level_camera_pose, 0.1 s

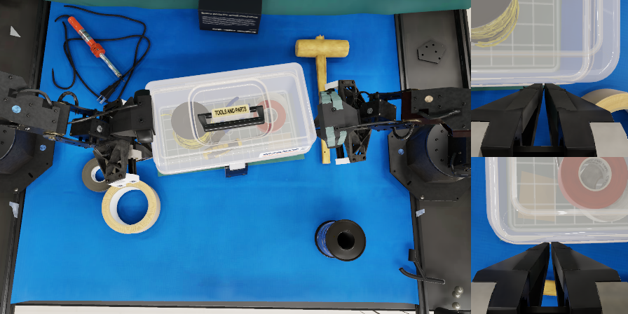R 193 695 199, -51 85 8, -15 -18 97, 0. L -138 697 145, 51 86 -6, 14 -15 -98, 0. Camera 793, 4 98 20, 100 -5 0
R548674300449585508485482597000 L466674286551586494514485402000

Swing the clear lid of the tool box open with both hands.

R546669300446584507485482597000 L468668287554584495515484402000
